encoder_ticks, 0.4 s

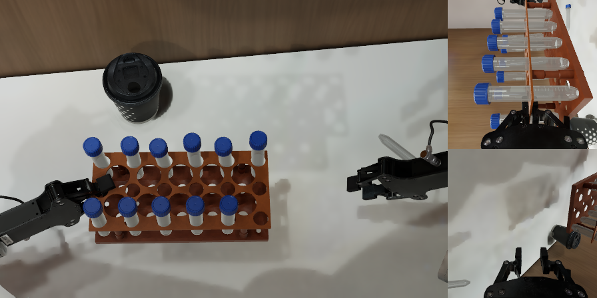R joints 100 53 -110 -76 -8 -56 29, 507 -176 166, 16 67 -72, 13 71 69, 26. L joints -69 57 92 -74 30 -49 31, 527 150 199, 35 -94 0, 0 1 -100, 4. Camera 208 35 970, 42 -4 -91, -10 -100 0
3181,2653,795,1180,1962,1409,2374,26,1263,2701,3089,1211,2394,1492,2398,4

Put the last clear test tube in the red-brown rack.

3169,2638,834,1194,1713,1375,2306,26,1263,2701,3089,1211,2394,1492,2398,0
